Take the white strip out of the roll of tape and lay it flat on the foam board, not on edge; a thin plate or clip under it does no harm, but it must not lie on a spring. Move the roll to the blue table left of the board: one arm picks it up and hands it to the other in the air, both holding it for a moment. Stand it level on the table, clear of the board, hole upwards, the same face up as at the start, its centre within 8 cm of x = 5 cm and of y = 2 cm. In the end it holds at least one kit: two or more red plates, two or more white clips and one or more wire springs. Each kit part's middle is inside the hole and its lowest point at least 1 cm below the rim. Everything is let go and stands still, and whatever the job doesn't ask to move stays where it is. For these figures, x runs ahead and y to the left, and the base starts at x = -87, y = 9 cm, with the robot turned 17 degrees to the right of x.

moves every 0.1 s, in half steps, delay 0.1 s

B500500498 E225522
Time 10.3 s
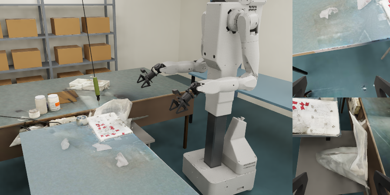C520 R481662767423560477461484591089e624635819 L540666634430560462465517592089e677635699 E496551

R498498504 L498498504 E225520
R499498504 L497498503 E260509
R498498504 E332499
E404499
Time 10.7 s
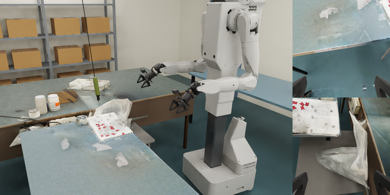C520 R481662767423560477461484591089e624635819 L540666634430560462465517592090e677635699 E459555

L497498504 E469499
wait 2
B505502502
B509504503
B514506505
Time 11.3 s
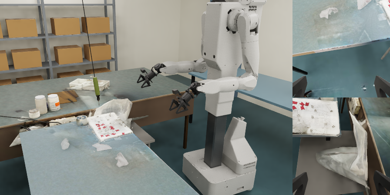C520 R481662767423560477461484591089e623635818 L539666633430560462465517592090e676635698 E445555

B517507505
B519508505
B519508506
B519508506
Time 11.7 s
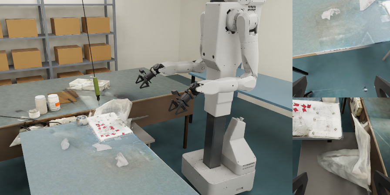C520 R478662762424560477460484590089e621635816 L538666630430560462464517592090e674635696 E445555

B519508506
B519508505
B519508505
B519508506
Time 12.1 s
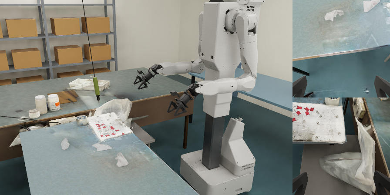C520 R475662757424560476459484590089e616635812 L536666625431560461463517591090e672635693 E445555

B518508506
B518508506
B518508506
B519508505
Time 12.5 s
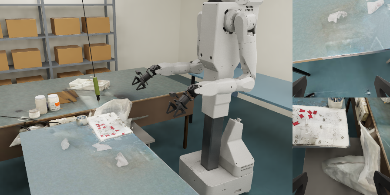C520 R471662751424560475458484589089e612635808 L534666620431560460462517591090e669635690 E445555

B519508505
B519508506
B519508506
B519508506
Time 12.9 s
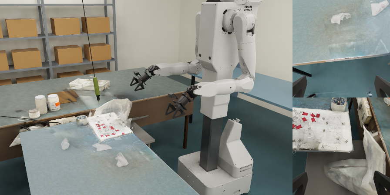C520 R468662746424560474457484589089e608635804 L532666615432560459461517590090e666635686 E445555

B519508505
B519508505
B519508505
B519508506
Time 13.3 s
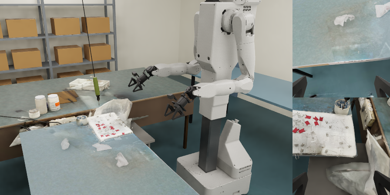C520 R465662740425560473456484588089e604635800 L530666610432560458460517590090e664635683 E445555

B519508506
B519508506
B519508506
B519508505
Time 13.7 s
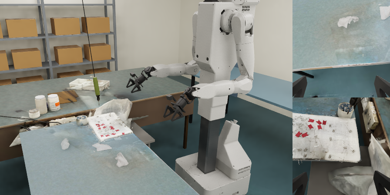C520 R461662734425560472455484588089e600635796 L528666605433560457459517589090e661635680 E445555

B519508505
B518508505
B518508506
B518507506
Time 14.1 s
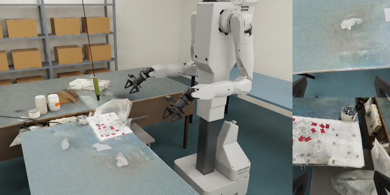C520 R458662729425560471454484587089e596635792 L527666600433560457458517589090e658635676 E445555

B519507506
B519507506
B519508505
B519508505
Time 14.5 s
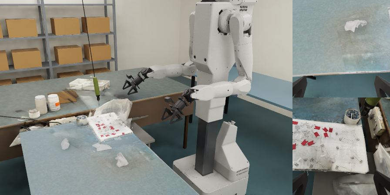C520 R455662723426560470452484587089e592635788 L525666596434560456456517588090e656635673 E445555

B519508506
B519508506
B519508506
B519508506
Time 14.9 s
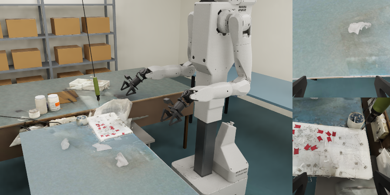C520 R452662717426560469451484586089e589635783 L524666591434560455455517588090e653635670 E445555

B519508505
B519508505
B519508506
B519508506
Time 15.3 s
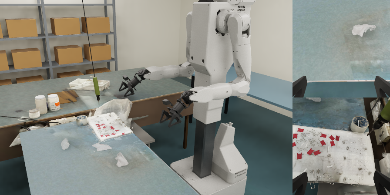C520 R449662711427560469450484585089e585635779 L522666586435560454454517587090e651635666 E445555

B519508506
B519508506
B519508505
B519508505
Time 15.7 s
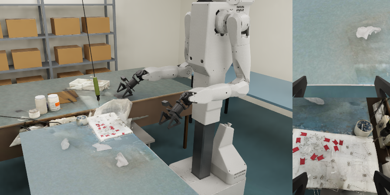C520 R446662705427560468449484585089e581635775 L521666580435560454453517587090e649635663 E445555

B519507505
B519507506
B518507506
B518508506
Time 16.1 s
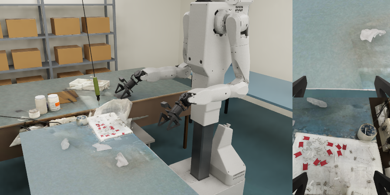C520 R443662699427560467448484584089e577635770 L519666575436560453452517586090e646635659 E445555

B519508506
B519508505
B519508505
B519508505
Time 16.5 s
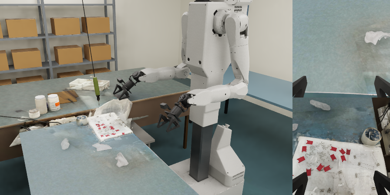C520 R440662693428560466447484584089e573635766 L518666570437560452451517586090e644635655 E445555

B519508506
B519508506
B519508506
B519508506
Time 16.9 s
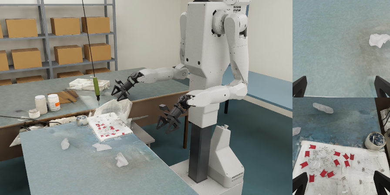C520 R438662687428560465446484583089e570635762 L517666565437560451450517585090e642635652 E445555

B519507505
B519507505
B519507505
B519508506
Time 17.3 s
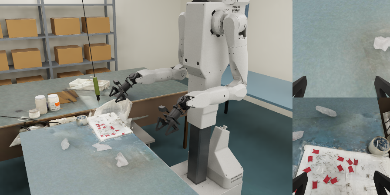C520 R435662681429560464445484582089e566635757 L515666560438560450449517584090e639635648 E445555

B519508506
B519508506
B519508506
B519508505
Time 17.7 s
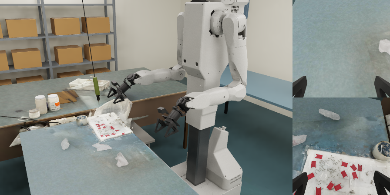C520 R432662675429560463444484582089e563635752 L514666555438560450448517584090e637635644 E445555

B519508505
B519508506
B519508506
B519507506
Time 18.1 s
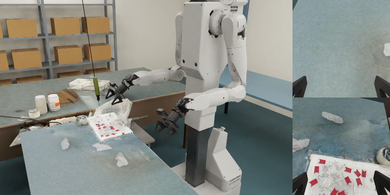C520 R430662668429560462443484581089e559635748 L513666549439560449447517583090e635635641 E445555

B519507506
B519507505
B519508505
B519508506
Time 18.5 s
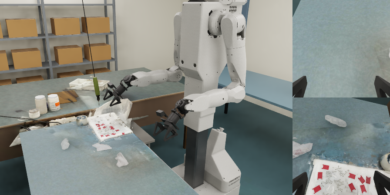C520 R427662663430560462442484580089e556635743 L512666545439560448446517583090e633635637 E445555

B519508506
B519508506
B519508506
B519508505
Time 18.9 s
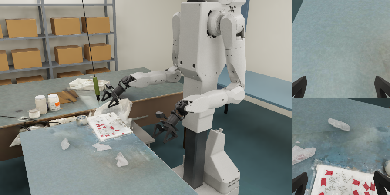C520 R425662657430560461442484580089e553635739 L512666540440560448445517582090e631635634 E445555

B519507505
B519507505
B519507506
B518508506
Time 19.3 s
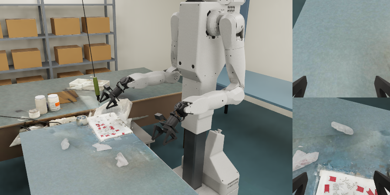C520 R423662651431560460441484579089e550635735 L510666535441560447444517581090e629635630 E445555

B518508506
B519508506
B519508505
B519507505
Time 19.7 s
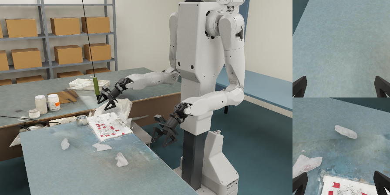C520 R421662644431560459440484578089e546635729 L510666529441560446443517581090e627635626 E445555

B519507506
B519507506
B519508506
B519508506
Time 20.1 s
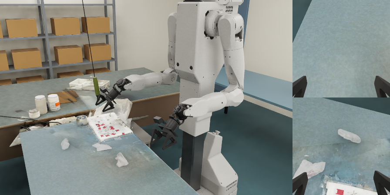C520 R419662639432560458439484577089e543635725 L509666525442560445442517580090e625635623 E445555

B519508505
B519508505
B519507505
B519507506
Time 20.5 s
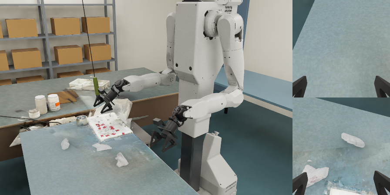C520 R417662632432560458438484577089e540635720 L508666519443560445441517579090e623635619 E445555

B519507506
B519508506
B519508506
B519508505
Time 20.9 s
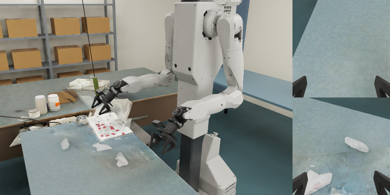C520 R415662626433560457437484576089e537635716 L508666514443560444440517579090e621635615 E445555

B519508505
B519507506
B519507506
B519507506
